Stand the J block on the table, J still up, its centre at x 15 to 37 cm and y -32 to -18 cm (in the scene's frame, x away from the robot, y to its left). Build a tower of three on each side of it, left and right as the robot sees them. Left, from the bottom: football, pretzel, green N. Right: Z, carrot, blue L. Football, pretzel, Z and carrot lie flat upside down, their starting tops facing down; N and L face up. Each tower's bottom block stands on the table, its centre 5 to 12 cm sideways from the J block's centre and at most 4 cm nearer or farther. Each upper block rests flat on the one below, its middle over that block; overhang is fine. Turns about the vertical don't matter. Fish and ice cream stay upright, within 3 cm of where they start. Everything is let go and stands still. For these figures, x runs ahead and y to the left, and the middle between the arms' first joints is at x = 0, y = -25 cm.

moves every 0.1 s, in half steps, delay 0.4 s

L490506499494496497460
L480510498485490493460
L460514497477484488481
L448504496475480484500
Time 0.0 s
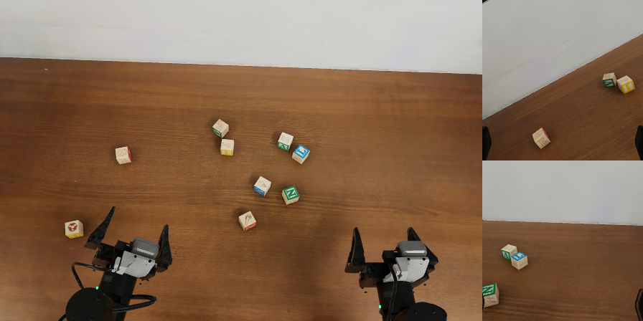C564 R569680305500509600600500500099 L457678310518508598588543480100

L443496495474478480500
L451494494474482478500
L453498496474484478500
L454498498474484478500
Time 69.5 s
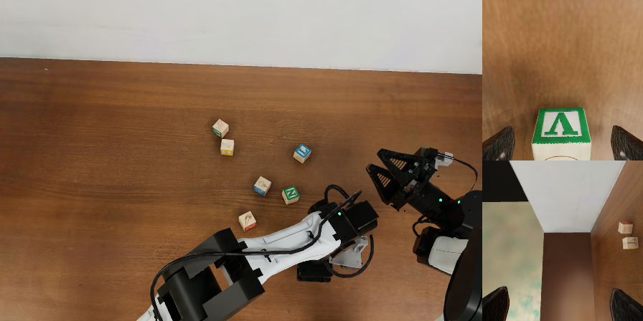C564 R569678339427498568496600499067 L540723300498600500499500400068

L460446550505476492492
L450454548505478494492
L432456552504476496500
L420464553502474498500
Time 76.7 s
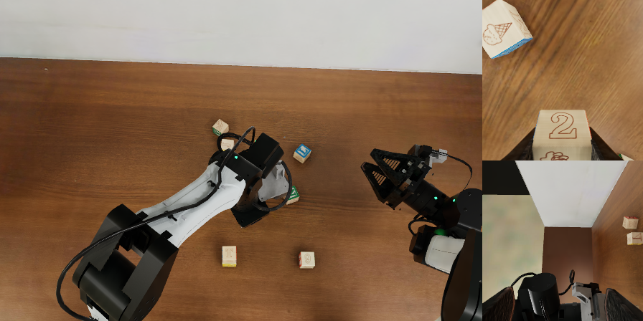C564 R563675339423497564498600502060 L507710326515598510548502412030

R443514473492484503500 L517438490514522447490
R443510473494486503500 L517438490516524446490
R445510473494486501500 L519436488516524446490
R445514473492486501500 L517434487516524446490
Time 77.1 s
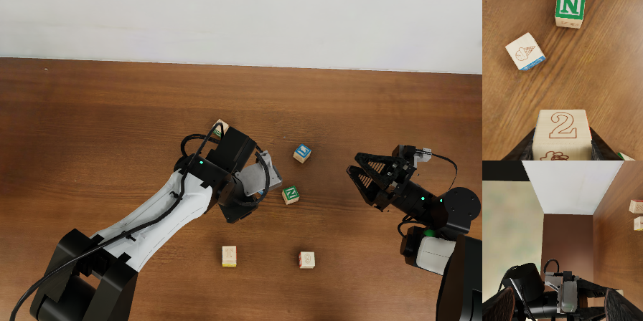C564 R555675336419497558498600502060 L506702328538591517545498411030

R448514474494488501500 L519432486517524444490
R448514474496488500500 L517432487517524444490
R448514476494488503500 L517432483517524444490
R448514476492488503500 L517432483515524444490
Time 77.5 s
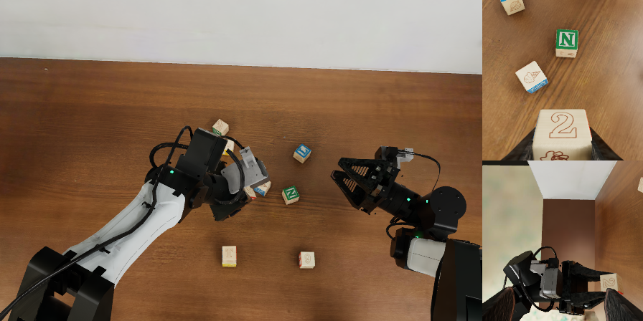C564 R548675333415498552498600501060 L506698329557580521540495409030

R448514476492488503500 L516432479515524444490
R450512476494490501500 L514432479513524445490
R450512476492490501500 L512434477511524445490
R450512476494490501500 L510436475508522447490
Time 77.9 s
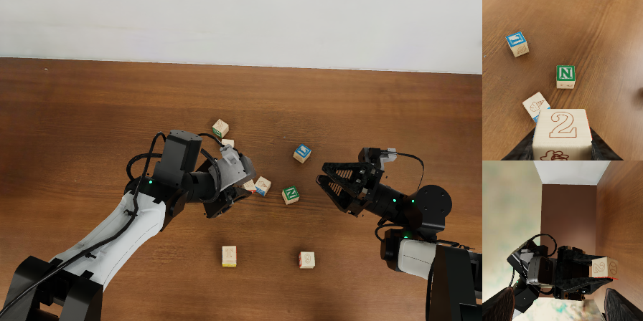C564 R539675330410498544498600501060 L507692331578557525533495406030

R452514478494488501500 L510450473502522448490
R454516480494488501500 L508468473496524450490
R457516486492490501500 L510484473488522457490
R457514494492492501500 L510494473481522465490
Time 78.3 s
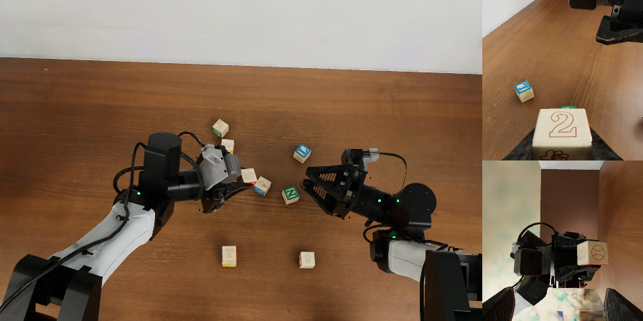C564 R531674328408497538498600501060 L508682333592529526526503404030

R470514499494496501500 L510500477476518480490
R474512506 L510504481475514490490
R477512510 L511498485486510495490
R473512512 L513496487494508499490
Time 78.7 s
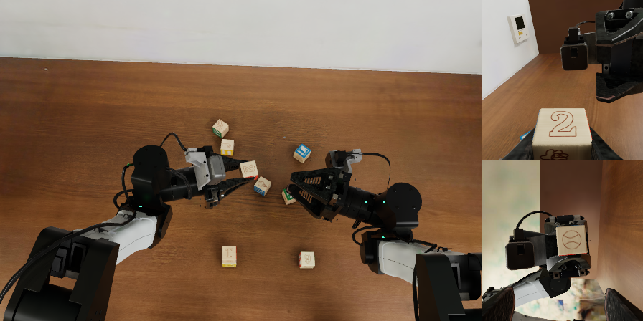C564 R525674325405498532497600500060 L509676333598502521520510403030

R475516512494500499500 L513498489496506500490
R477518512494500499500 L515496491
R477518512 L517492490
R477518510 L519492492502506500490
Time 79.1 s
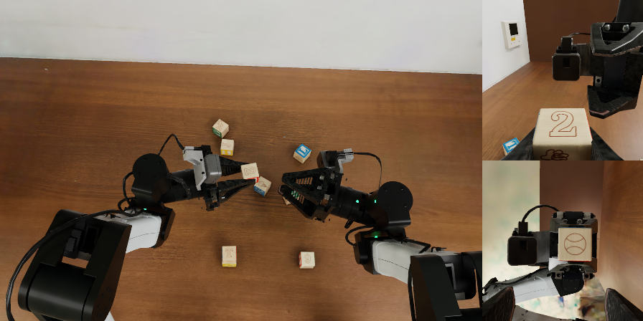C564 R521673325405497531497600501060 L509677332598499518518499402030

R483522510492500501500 L515492493502506500490
R489522509492500499500 L513490493504506500490
R493522507492500499500 L514490495
R492518505494500501500 L514490495504504500490
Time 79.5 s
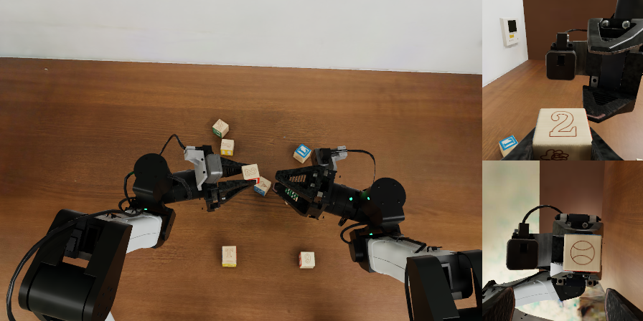C564 R519673326405497531498600502060 L510678332598500518518497402030

R492518505 L514490495504504500490
R492518505494500501500 L510488497
R494516503492500501500 L506488501
R496506502 L502488502
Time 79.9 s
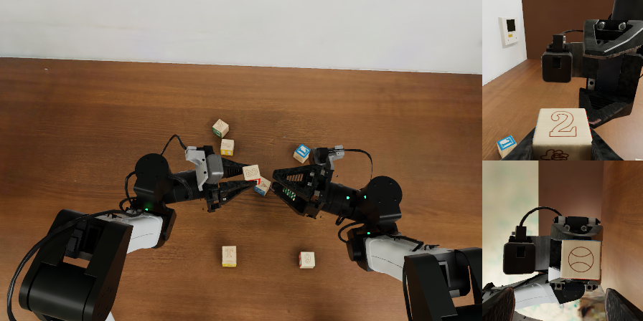C564 R518674327405498531498600501060 L511678331599500517517496401030

R498504500 L502488502
L500492502
L500492500
L500494500
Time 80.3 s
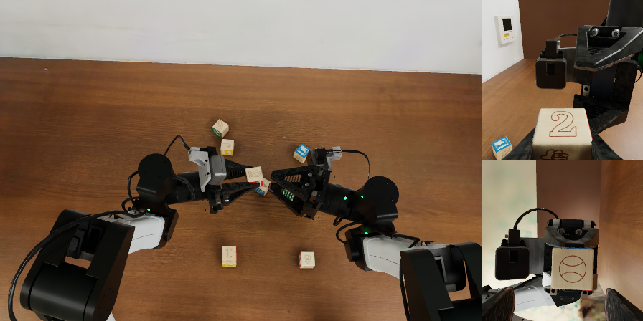C564 R517676327405498531498600499060 L512678331599501516516496401030

L500494498
L500494498
L500494498
L500496500
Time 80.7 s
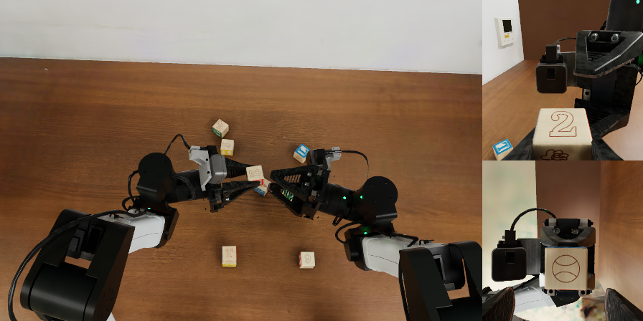C564 R517676327405498531497600498060 L512678331599500516516497401030

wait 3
R489502507
R477504514
R463502519
R460500522
R465500519
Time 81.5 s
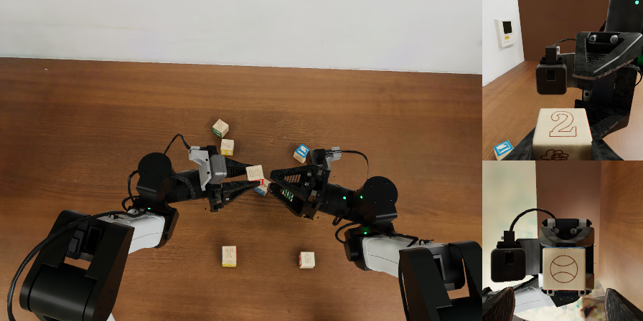C564 R517676327405498531497600498060 L512677331599500515515498401030

R475502516
R489502513
R497500510
R501500508502502498491
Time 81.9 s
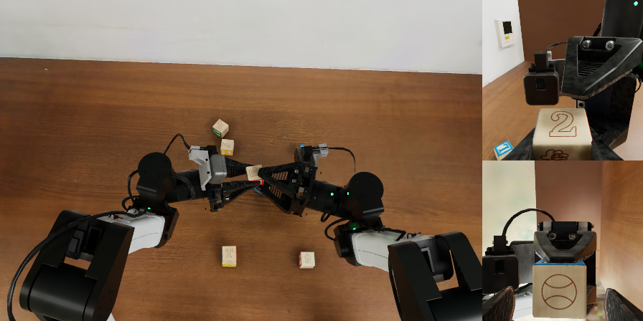C564 R511676329404498529497600497060 L512677331599500515515498401030

R501500508502502498491
R501500506
R501500506
hold
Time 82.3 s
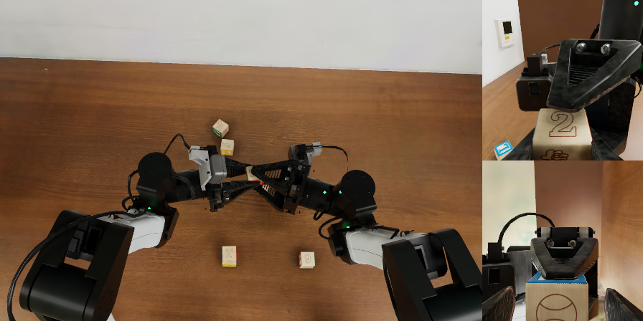C564 R509677330405498531497600497055 L512677331599500515515498401030

hold
R500500500502500500466
R502500500500500500466
R500500500500500500485
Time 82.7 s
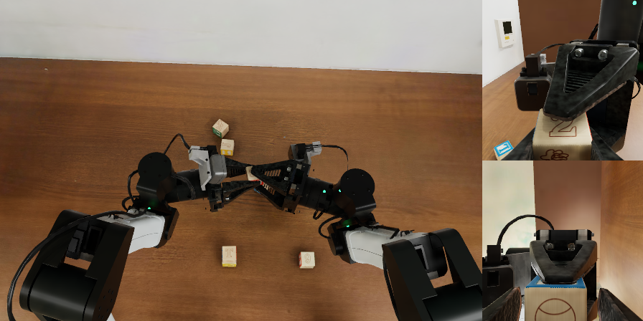C564 R508677330405498531497600497051 L512677331599500515515498401030

R500500500500500500488
R500500500500500500488
R500500500500500500488
L500500500500500498539
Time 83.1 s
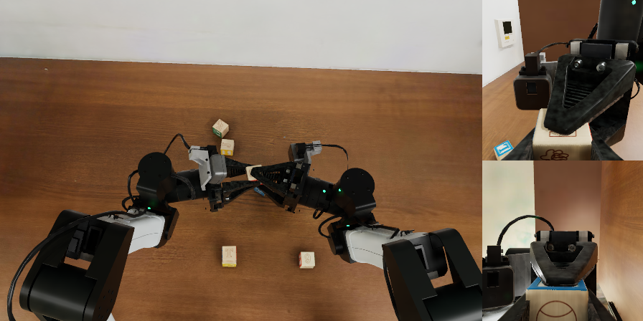C564 R508677331405498531498600498030 L512677331599500515515498401030

L500500500500500498539
L500502498498500500523
L500506500
L500506500
hold
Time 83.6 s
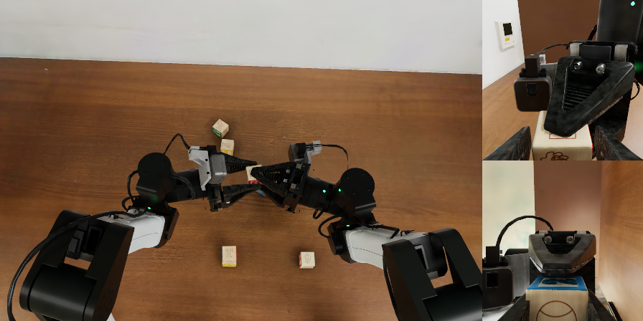C564 R508677331405498531498600498030 L512676331599499515516500401067

hold
R517498492500502498490 L483500493496498500500
R533494485500504496490 L469496489496494502500
R546496476503504486490 L451500488489488509500
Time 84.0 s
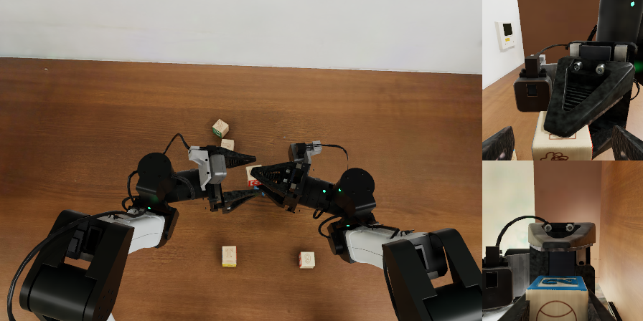C564 R508677331405498531498600498030 L512676331599500515515499401068

R557492467506502477490 L439508489485482513500
R555492457515500469490 L442514501486474519500
R548496450523496462490 L449520510486470525500
R540500446529494459490 L458528528488468529492
R536500453534492457490 L464528545493466531492
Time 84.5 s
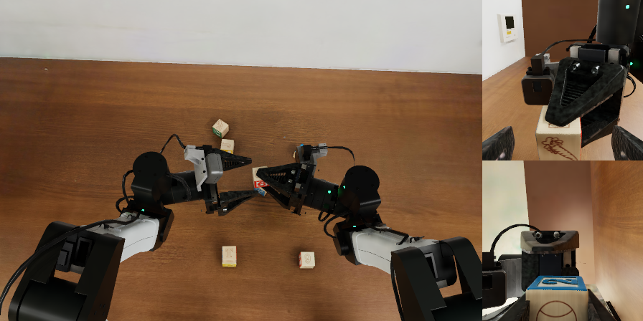C564 R513679331406506534503600490030 L509676330598504518518492402068

R531498463536494457490 L471524559493464531500
R528496474536496455490 L475518564493462531500
R526496480534498453490 L479516564491462533500
R524500480530498453490 L483518564487464533500
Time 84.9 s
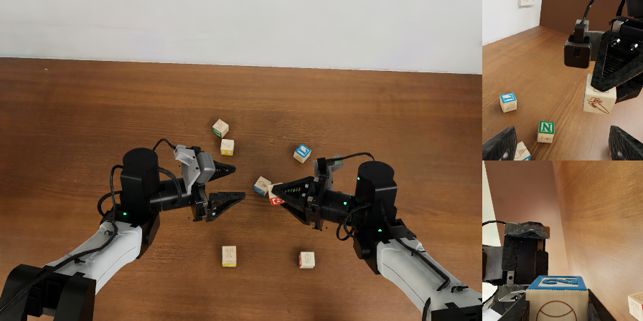C564 R521684320410530532526595484030 L502682330593523528534476409061

R522502480528498451490 L485522561485464533500
R522506478524498452490 L483528562483464532500
R524506478522500452490 L483540560477462532500
R526508478520502452490 L483542558475462532500
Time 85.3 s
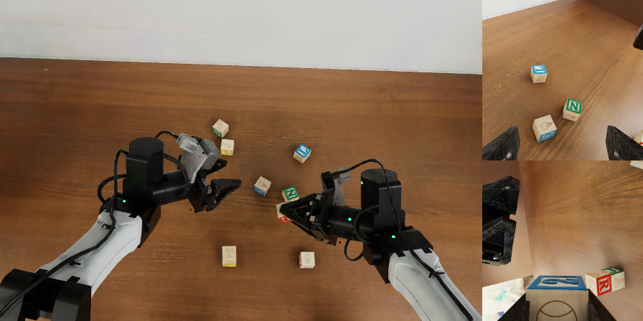C564 R525687315418547533546588489030 L499686337583540539551473418061

R526508478518502452490 L483540560475462532500
R528510480516504452490 L481538560475462532500
R530512479516506452490 L481538558475460532500
R532510479516506452490 L481538556475460532500
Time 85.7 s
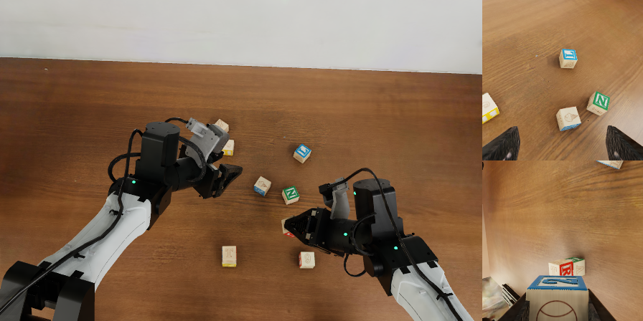C564 R528691307434567534570572495030 L498690344566560544569474433061

R532512477514508453490 L483538556477460532500
R534516477512508453490 L481540556477460532500
R536518477510510453490 L481540554475462532500
R538518477510514453490 L481540554475462532500
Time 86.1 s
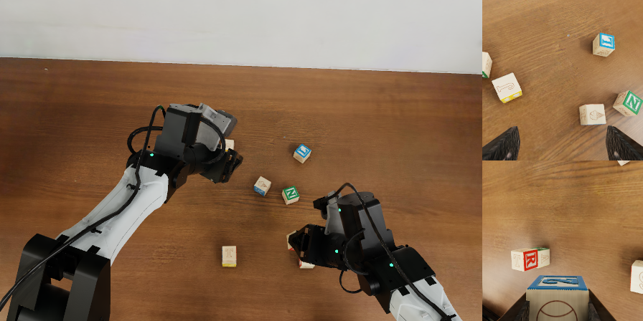C564 R531694301452580535585552499030 L497694351547577543583477449061

R537518481512514455490 L482540552477462532500
R535516485512516455490 L484542548479462532500
R534524497513516459490 L485546541480464530500
R531530507511518463490 L485550535484468527500
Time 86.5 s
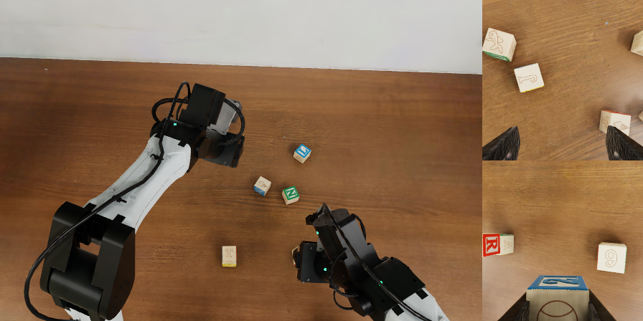C564 R534697296470588536595531502030 L496699357530589536592483465061

R525520512510516475490 L486540525492476519500
R519522514507514487490 L488540519497484512500
R513522515506510496490 L489536513499490508500
R511528513504508498490 L491540511499494506500
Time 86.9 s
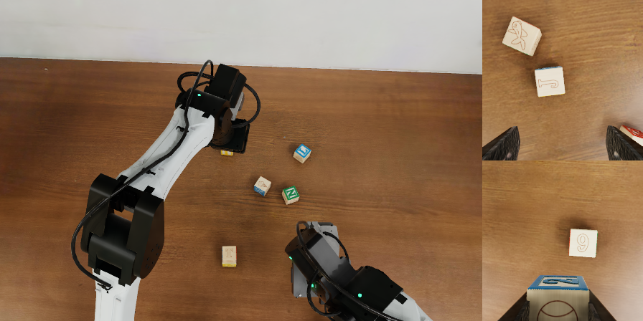C564 R537701292492592539600508502030 L495704363510596525598494482061

R514532505500506496490 L493540511498496504500
R518532502500506496490 L491540509498498504500
R518532502500506496490 L491542507497498506500
R520532500498506496490 L488546503497498506500
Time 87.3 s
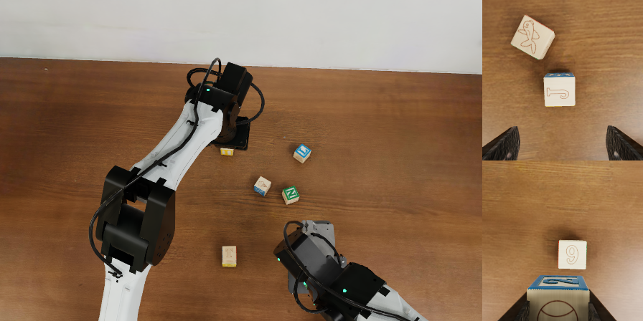C564 R537703295499590543600501500030 L495708365504597524599498489061

R520532500498504496490 L488550503495498506500
R518526498 L486542501495498506500
R516522495 L484540495495498506500
R515518493 L486534497495498506500
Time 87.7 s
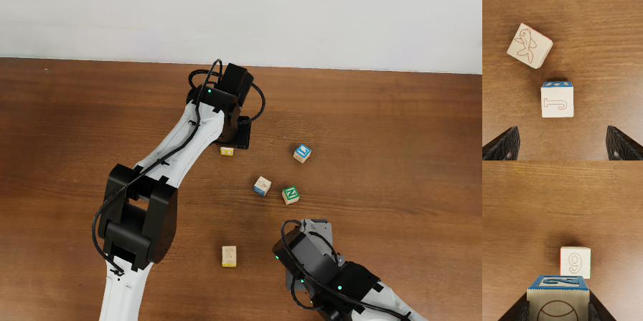C564 R537706296499590544600501499030 L495710367505597525599498489061

R515518493 L484532495495498506500
R515516493 L483532493495498506500
R516516495 L483532493495498506500
R512512495 L483532493493498507500
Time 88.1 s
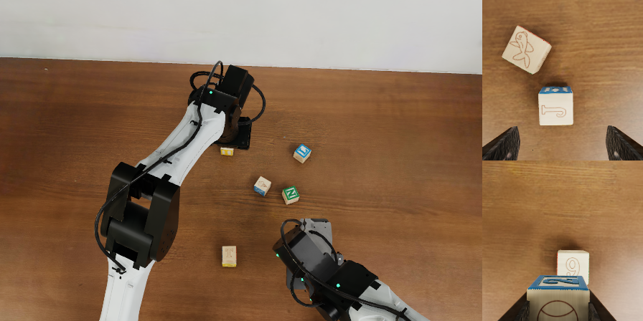C564 R538707297500590544600501499030 L496711368505596526599498489061

R506506497 L488526495495498506500
L492514497
L496502498
hold
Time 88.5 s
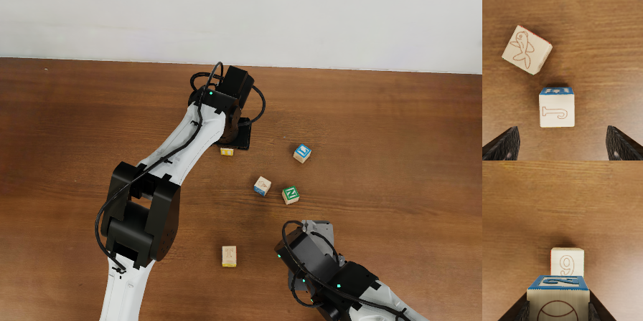C564 R539709296501590543600500498030 L495713368504597525599499489061

hold
hold
R503518512 L500514502
R506536526504498500490 L501528506
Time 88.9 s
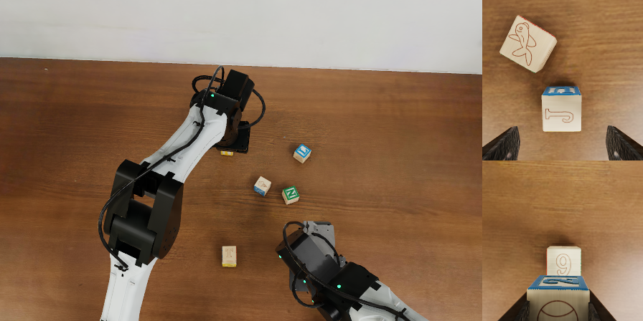C564 R540710296502591542600499497030 L495715367502597523599501490061

R508544519 L501544510
R508542505496494494490 L501556512
R502528500496496496490 L501550510
R500518500496496498490 L499538508
R498512498496496498490 L499520508
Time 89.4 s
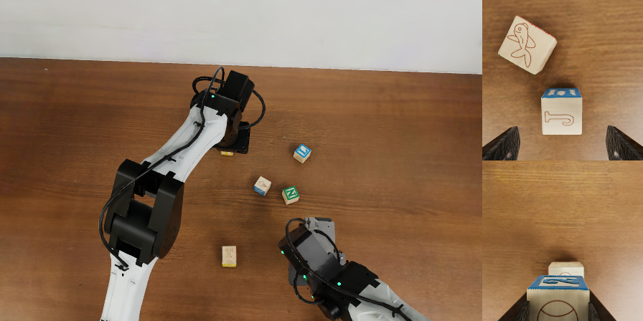C564 R540713300501589546600501496030 L495718368502597524599501490061

R498510496496496498490 L499508508
R497508494496496498490 L497504506502500498491
R497508494496496498490 L499504506502500498491
R497508494496496498490 L497504506502500498495
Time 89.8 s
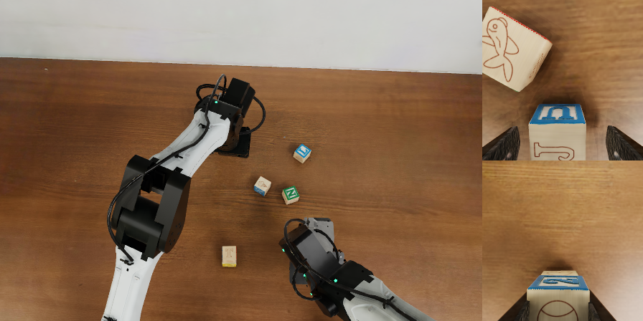C564 R541716301502589546600500496030 L495725369501597522599501490061

R497508494496496498490 L497502506
R497508494 L498502504
R497508494
R497508494496498500538 L502500500500502498467
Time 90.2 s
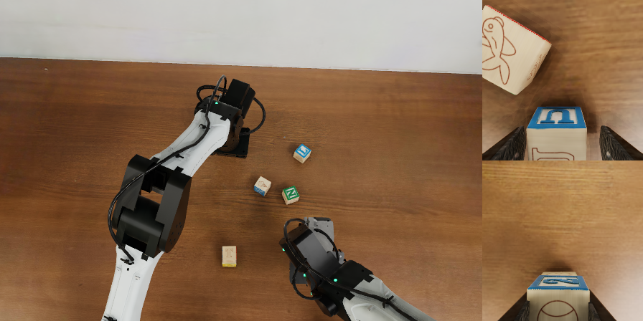C564 R541716301502589546600500496030 L495725369501597523599501490052

R500508496496498500538 L502500500500502498467
R498504496496500500522 L502500500498502500484
R496496502 L502500500498502500489
R498494504 L502500500500502500489
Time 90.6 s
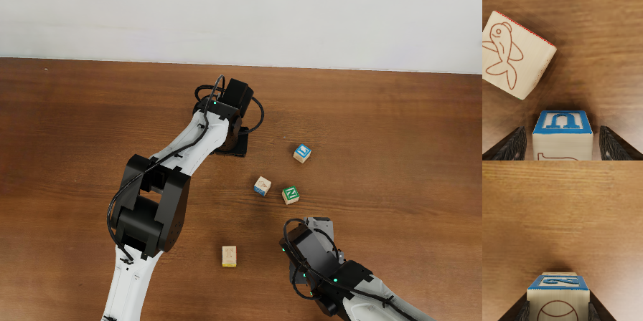C564 R541717301502589545600499497045 L495725370501597524600501491034

R498494504 L502500500500502500489
R489462515508502505500 L507460511506500497490
R482432526513504511500 L512420523513500493490
R484404529515512513500 L513394517513500493490
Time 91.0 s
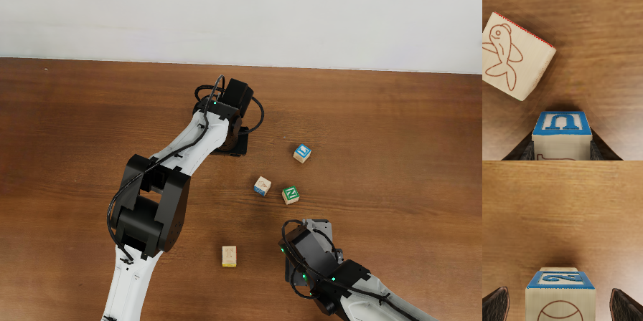C564 R541718300502590543600499498067 L495725370501597524600501490030

R490392527515520513500 L517376513515498493490
R518410519511530509500 L523376486515498493490
R540426519510536505500 L533380467517496490490
R536448519510530503500 L529402465515496493490
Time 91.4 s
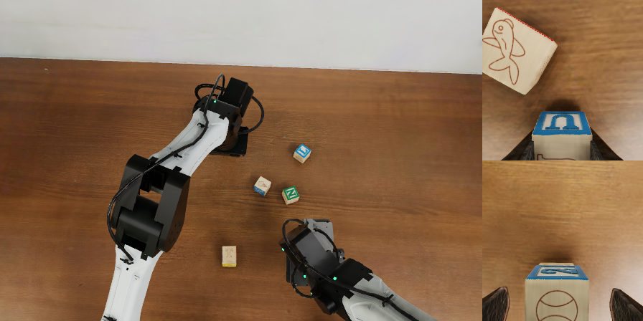C564 R541714300502590543600499498067 L494724369501598522599501490030

R542458521512528503500 L535434445509496493490
R552464520510528501500 L532460429506494496490
R564466517510530499500 L533466417504492498490
R548470516510522499500 L529458441508492497490
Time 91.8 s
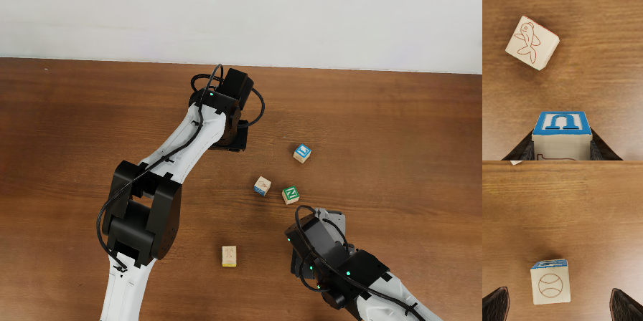C564 R544703300506590543599501485067 L496711366503597525599500490030

R548474516508520499500 L530456447512492497490
R555480513506522499500 L525462440512490497490
R563482511506524499500 L526466424510492497490
R545482508506516499500 L525466444510492497490
